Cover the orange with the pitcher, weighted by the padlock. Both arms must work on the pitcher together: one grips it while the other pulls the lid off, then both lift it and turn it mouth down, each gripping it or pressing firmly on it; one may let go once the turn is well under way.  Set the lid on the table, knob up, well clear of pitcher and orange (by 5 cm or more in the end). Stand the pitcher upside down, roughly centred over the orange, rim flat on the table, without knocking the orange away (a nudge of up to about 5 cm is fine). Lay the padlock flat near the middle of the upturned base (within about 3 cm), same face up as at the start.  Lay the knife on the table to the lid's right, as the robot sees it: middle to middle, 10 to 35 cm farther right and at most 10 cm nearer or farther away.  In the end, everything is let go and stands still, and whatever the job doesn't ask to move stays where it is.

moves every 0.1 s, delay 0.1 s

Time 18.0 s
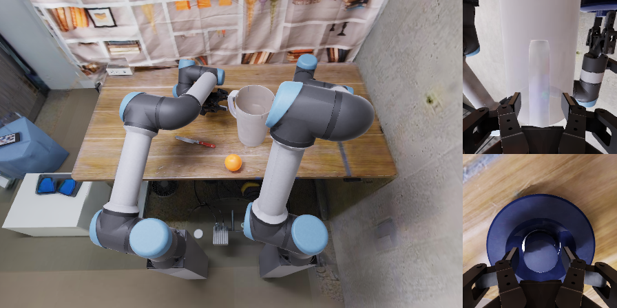C560 R570737444500600500587500451056 L493709433586479454547499588052

L499502500
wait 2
L499502500
L499502500
R500489500 L501501498
R500479500 L502500497
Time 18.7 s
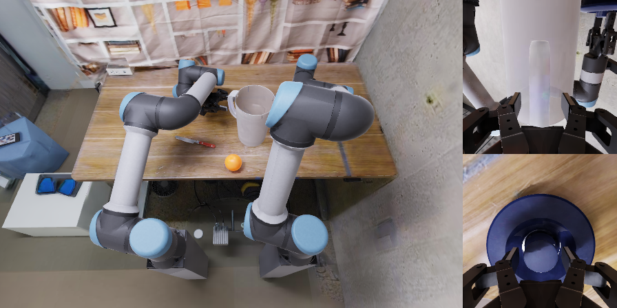C560 R570737444500600500587500451056 L493710433586479454547499588052

R498454499 L505499495499499501500
R496437498 L506496495
R491422494 L506494495
R487419492 L505494497
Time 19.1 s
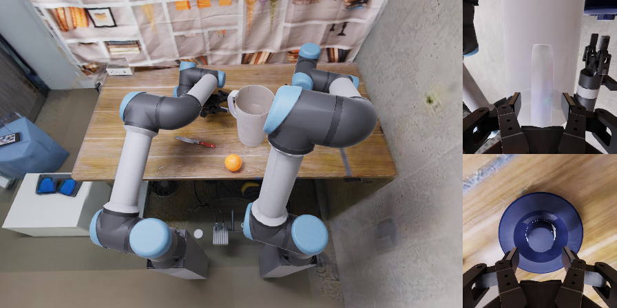C560 R568722442500600499587500451056 L495710431587479455547501589052

R480420487506492500482 L503494498
R475422484510484501482 L502494499
R465430477519469501484 L501495499
R459437473525459501500 L501495500
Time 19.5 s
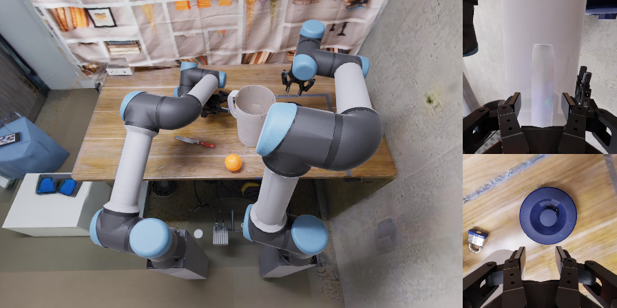C560 R561695437498600506593504463039 L495710431587479455547501589052

R453458468526458499500 L501495500501499499460
R452473466523464498500 L501494500501499499460
R462499473515478498500 L501496500501500500460
R473513482509488499500 L501498500501500500465
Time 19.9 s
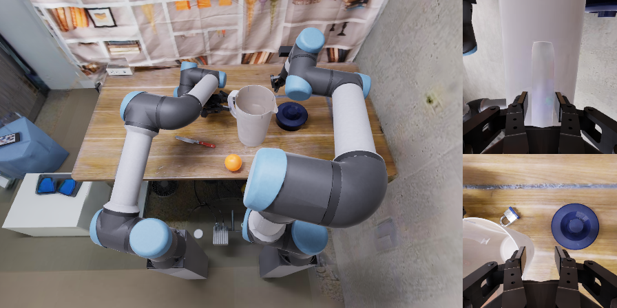C560 R544682426490594532599507512038 L495709431587478455546501589030

R488522493503497499500 L501498500501500500475
R495519497 L501497500501500500475
R500510500 L501498500500500500475
R500505500 L501498499
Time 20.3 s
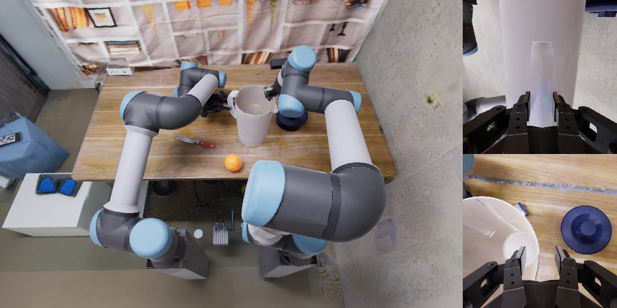C560 R540689422488593535598505518038 L495709431587478455546501589025

L501498499
hold
L501498500
L501498500
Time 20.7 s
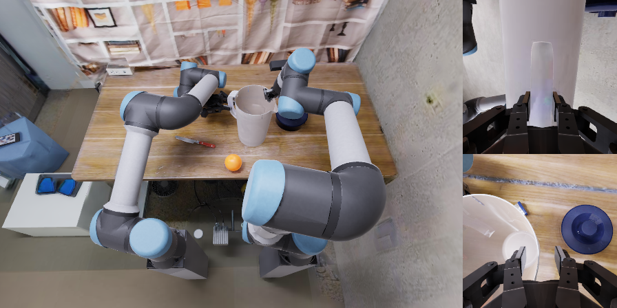C560 R539690422488593536598505518038 L495709431587478455546501589025

R500498501501500500462 L501498500
R500499501500500500462 L501498500
R500499500500500500464 L501498500
R500499500500500500479 L500498500
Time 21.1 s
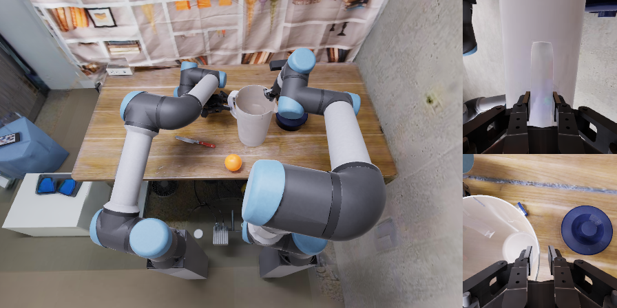C560 R539690422488593536598505518014 L496709431587478455546501589025

R500498500501500500493 L500498500
R501498501 L500498500
R501498501 L500498500
R501498501 L500498500
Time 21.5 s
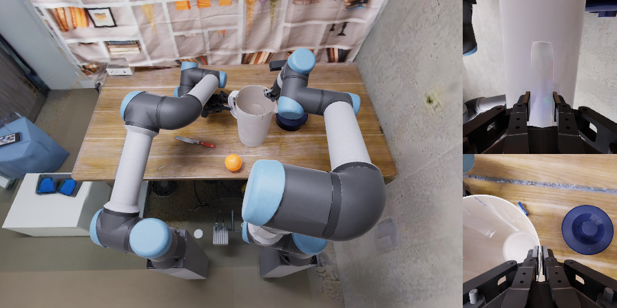C560 R539690422488593536598505518004 L496709431587478455546501589025

R501498501 L499498500
R501498501 L499498500
R500498500
hold
R501498500
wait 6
R497494498 L497494498
R494489495 L494489495
R488480492495500502496 L487477490496501503490
R484475490491501505496 L482470486492501505490
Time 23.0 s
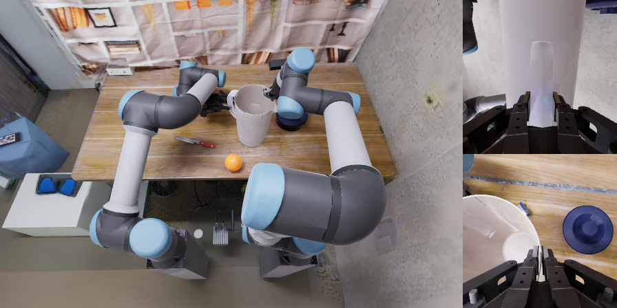C560 R538687421488593535598506518004 L494707429587478455546501589025

R481479496482502510496 L477468488482502510490
R481488502477503513496 L476473493476502513490
R483501509470503517496 L476480499470503517490
R484508511468504518496 L477485502469504518490
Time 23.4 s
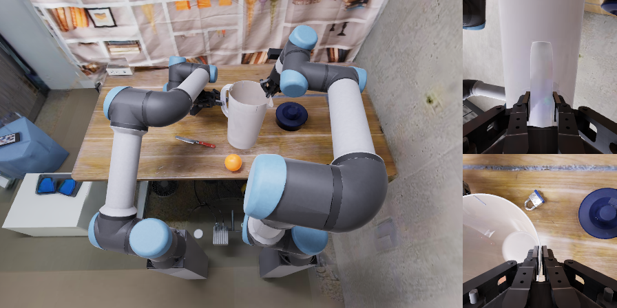C560 R532681420477596514597522513004 L486697426588480458546528584025

R484515511467504520496 L478489504467504519490
R483517509467504520496 L479489505467504520490
R481519505468504521496 L479489505468504521490
R480520503468504521496 L479489505468504521490
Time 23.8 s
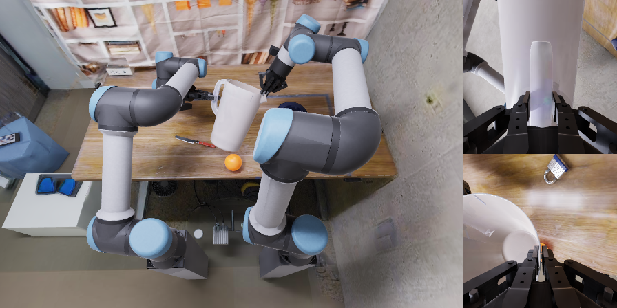C560 R526686423454585476588546494004 L478692427591484461538569561025

R477521498468504521496 L479490504468504521490
R476522496468504521496 L480491504468504521490
R473524493469504522496 L480493504469504522490
R471525491469504523496 L480495504469504522490
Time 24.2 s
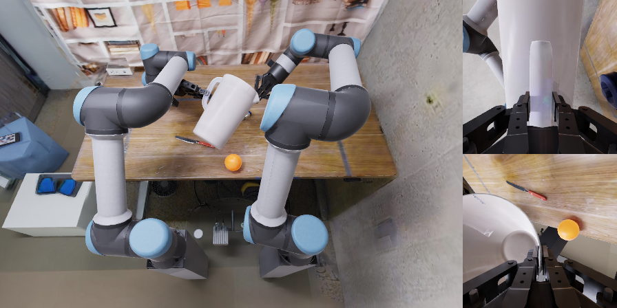C560 R518694422433555450573560467004 L470689429592493461518595526025

R470524489472504521496 L479497504472504521490
R470522489475504519496 L480499504475504519490
R473519494481504515532 L480499504481504515490
R477518499484504513532 L479498504485504513490
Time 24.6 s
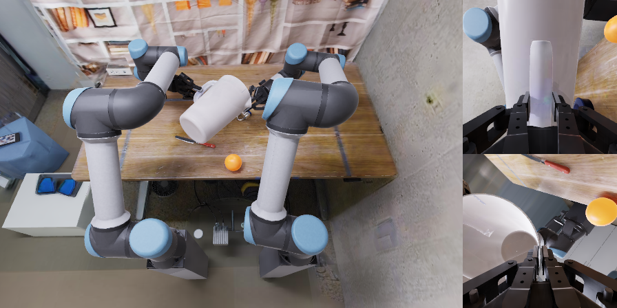C560 R508702418420517442555561443004 L463689430590502457493599491025

R485519508488504508532 L480499502487504511490
R490521513490504505520 L481503501486503512490
R498522523497503489508 L489508493480500516490
R502522529503503476500 L494512485474497520490
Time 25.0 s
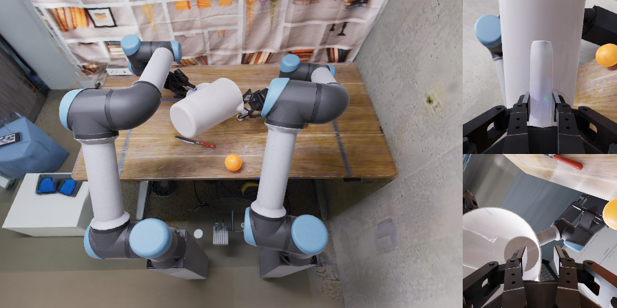C560 R503709421417501445546556431036 L456688430587508452478594474025

R508522537511504458500 L503514473467494525490
R510522539516506450500 L507514466464492527490
R512525539519508444540 L511514462462492528490
R511529537520510444540 L511513462461492528490
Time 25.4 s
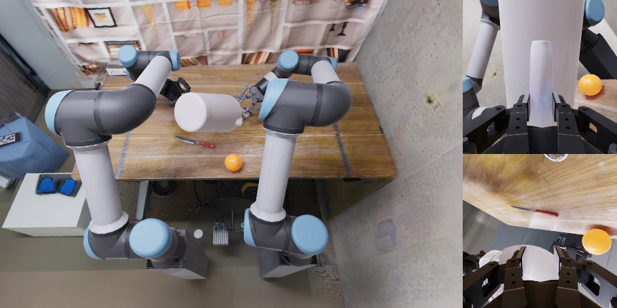C560 R506718435427551454567536435037 L456693420587515454456564438025

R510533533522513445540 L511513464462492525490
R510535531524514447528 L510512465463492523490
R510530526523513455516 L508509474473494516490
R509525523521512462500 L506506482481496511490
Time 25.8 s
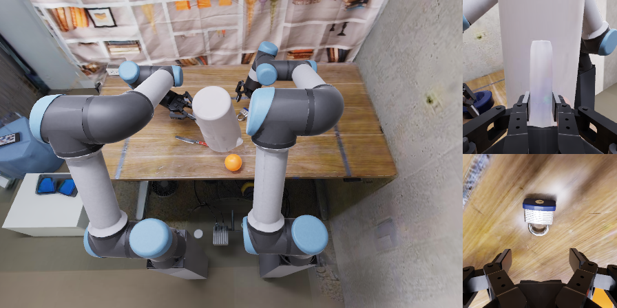C560 R510730447475596485571507430076 L460698407586520454451513414025

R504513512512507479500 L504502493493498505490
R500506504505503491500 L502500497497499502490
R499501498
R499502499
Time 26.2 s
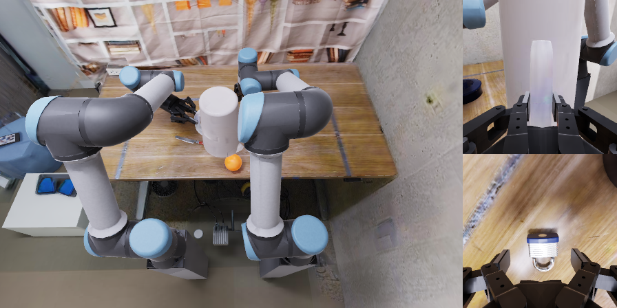C560 R512735452500600500566500425078 L461699404586521454453500412025

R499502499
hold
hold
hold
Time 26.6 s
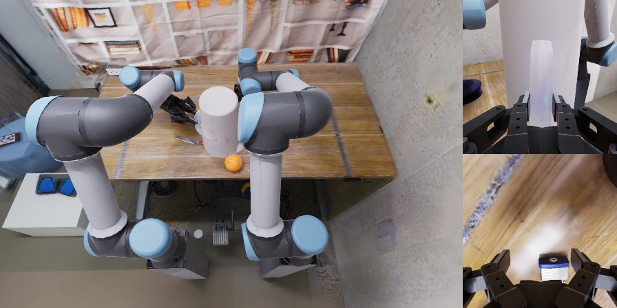C560 R512735452500600500566500425078 L461699404586521454453500412025

hold
R496502493 L499500495
R494503487500499500500 L496500490
R488509474500498500500 L492500481
